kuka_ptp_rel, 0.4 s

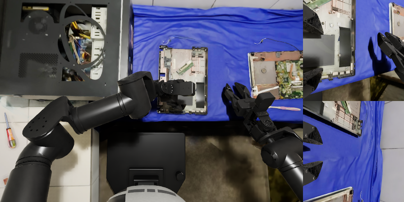R joints 22 -63 10 -105 -60 8 -10, 445 -395 57, 78 11 -61, 14 -99 0, 36. L joints -54 14 -80 -83 28 41 -30, 391 -178 52, -2 -64 -77, -100 3 0, 74. Camera 301 -1 843, 8 -3 -100, 1 -100 3

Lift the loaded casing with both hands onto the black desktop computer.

R: GRIP(36.9)
L: PTP_REL {A1 -0.39, A2 0.23, A3 0.33, A4 -0.83, A5 0.37, A6 0.81, A7 -0.10}
L: GRIP(74.1)
